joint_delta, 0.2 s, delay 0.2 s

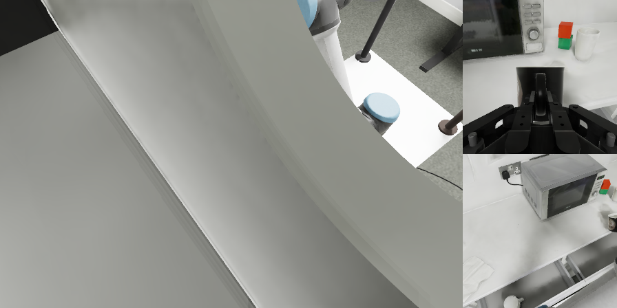R joints -270 -50 106 -169 -29 -63, 351 -631 112, 88 -19 -44, -22 -98 -2, 12. Camera 741 184 1037, -28 -37 -89, -80 60 0

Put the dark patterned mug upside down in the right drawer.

R608336466747103717488
